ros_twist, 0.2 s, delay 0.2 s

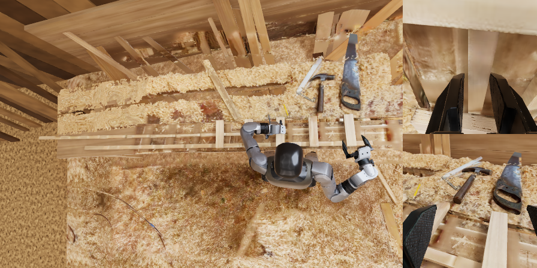R 160 -279 209, 89 37 -27, 37 -93 -6, 82. L 190 137 16, -8 26 -96, -99 -12 5, 22. Camera 5 4 1690, 9 30 -95, 10 -95 -30

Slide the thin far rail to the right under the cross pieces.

right_twist: {linear: {x: 0.000, y: 0.000, z: 0.000}, angular: {x: 0.00, y: 0.00, z: 0.00}}
right_gripper: {position: 0.082}
left_twist: {linear: {x: 0.003, y: -0.018, z: 0.002}, angular: {x: 0.00, y: 0.00, z: 0.00}}
left_gripper: {position: 0.007}
